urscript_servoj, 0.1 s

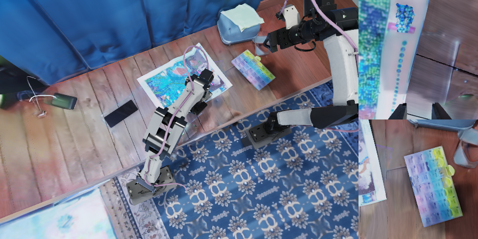R joints -13 75 92 -78 -5 -10, 282 -359 313, 49 -2 -87, -3 -100 1, 90. L joints -54 120 91 -63 0 14, 228 -1 62, -3 3 -100, -93 -38 1, 18. Camera -13 179 931, 24 -11 -96, -40 -92 1
servoj([-0.2308, 1.3100, 1.5981, -1.3587, -0.0925, -0.1827]) # right
rq_move(0) # right
servoj([-0.9350, 2.0992, 1.5875, -1.1034, 0.0015, 0.2462]) # left
rq_move(204) # left

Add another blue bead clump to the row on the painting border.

servoj([-0.8972, 1.9138, 1.3166, -0.9936, 0.0049, -0.1774]) # left
rq_move(207) # left
